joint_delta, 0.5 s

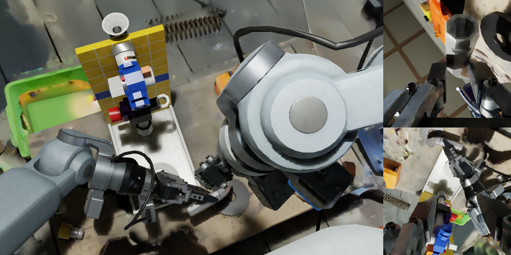R joints 86 46 -82 135 19 32 -68, 269 -76 372, 23 11 -97, -43 90 0, 47. L joints 4 -55 66 -82 102 -33 -53, 282 -90 91, -49 -80 -34, 58 -1 -81, 22. Camera 100 30 984, 35 -15 -92, -39 -92 0

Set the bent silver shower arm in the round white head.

R500500500500500500500501 L468543546555349401464478
